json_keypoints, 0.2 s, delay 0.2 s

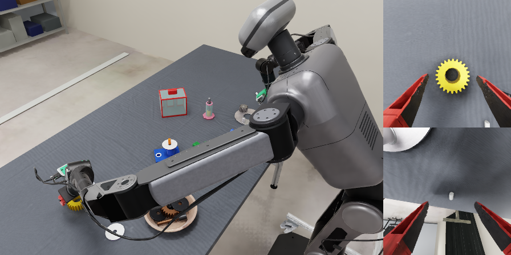R 172 -474 47, -39 -16 -91, 36 -93 0, 89. L 574 451 52, 49 -10 -87, -19 -98 0, 89. Camera -140 808 906, 42 -66 -63, -84 -54 0
{"right": {"points": [219.8, -455.1, 155.7, 152.5, -423.4, 47.0, 192.2, -524.7, 47.3]}, "left": {"points": [515.6, 463.2, 155.6, 563.5, 397.9, 51.6, 584.8, 504.9, 51.4]}}

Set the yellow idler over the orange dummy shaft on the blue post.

{"right": {"points": [219.6, -455.0, 155.8, 152.3, -422.9, 46.9, 192.2, -525.0, 47.4]}, "left": {"points": [516.2, 462.7, 141.4, 564.0, 397.2, 37.3, 585.1, 505.1, 37.2]}}
